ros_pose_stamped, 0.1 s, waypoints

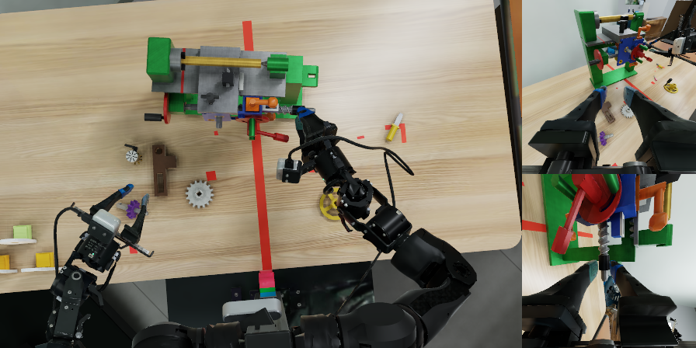R 387 -92 180, 86 38 -33, 39 -7 92, 18. L 264 217 225, 78 -57 -26, -59 -81 0, 28. Camera 175 0 1470, 8 -1 -100, -9 -100 0
right_pose: {position: {x: 0.3869, y: -0.0922, z: 0.1799}, orientation: {x: 0.518, y: 0.631, z: 0.516, w: 0.258}}
right_gripper: {position: 0.0181}
left_pose: {position: {x: 0.2645, y: 0.2166, z: 0.2249}, orientation: {x: 0.753, y: -0.248, z: 0.579, w: 0.188}}
left_gripper: {position: 0.0278}

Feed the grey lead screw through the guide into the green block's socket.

right_pose: {position: {x: 0.3874, y: -0.0895, z: 0.1831}, orientation: {x: 0.601, y: 0.655, z: 0.438, w: 0.131}}
right_gripper: {position: 0.0000}
left_pose: {position: {x: 0.2636, y: 0.2167, z: 0.2245}, orientation: {x: 0.751, y: -0.245, z: 0.582, w: 0.194}}
left_gripper: {position: 0.0284}
